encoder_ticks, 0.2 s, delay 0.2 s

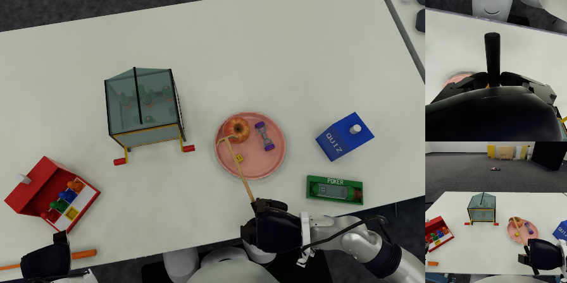R joints 6 -75 13 -42 -54 -39 -8, 181 -99 113, 36 6 -93, -19 98 0, 17, tips -19 72 129, -17 92 122, -47 35 52. L joints 28 29 44 -24 64 -29 -37, 177 361 75, 2 23 -97, 100 -5 1, 34, tips 21 63 132, 18 100 130, 49 36 55. Camera 181 6 755, 30 -5 -95, -18 -98 0
2120,1194,2199,1565,1429,1607,1958,17,-19,72,129,-17,92,122,-47,35,52,2371,2377,2543,1777,2781,1718,1621,34,21,63,132,18,100,130,49,36,55

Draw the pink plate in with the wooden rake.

1914,1404,2395,1559,1465,1759,2271,0,-19,72,129,-18,93,122,-47,35,52,2371,2377,2543,1777,2781,1718,1621,40,21,63,132,18,99,130,49,36,55
